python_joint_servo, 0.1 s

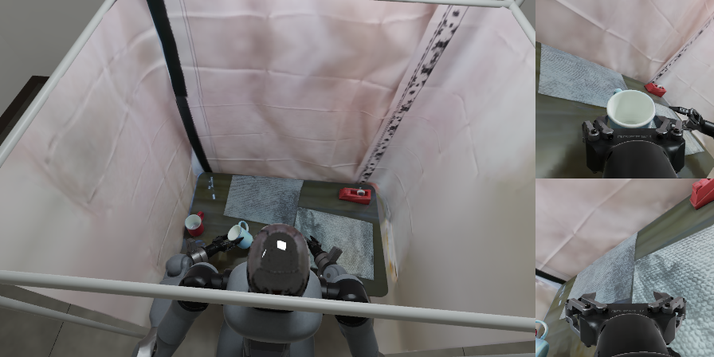R joints -104 66 23 122 57 -21 6, 374 -130 83, 80 40 -45, 3 -77 -64, 102. L joints 115 -65 -50 -118 -47 28 41, 313 177 126, 65 -69 -32, -42 -67 61, 80. Camera -187 18 1431, 53 3 -85, 8 -100 2
right.servo_j([-1.812, 1.157, 0.409, 2.137, 0.994, -0.359, 0.098])
right.gripper.move(0.102)
left.servo_j([2.011, -1.141, -0.881, -2.061, -0.817, 0.486, 0.710])
left.gripper.move(0.080)

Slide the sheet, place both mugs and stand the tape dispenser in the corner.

right.servo_j([-1.835, 1.182, 0.436, 2.117, 1.101, -0.353, 0.010])
left.servo_j([1.949, -1.182, -0.800, -2.033, -0.925, 0.535, 0.645])
left.gripper.move(0.040)
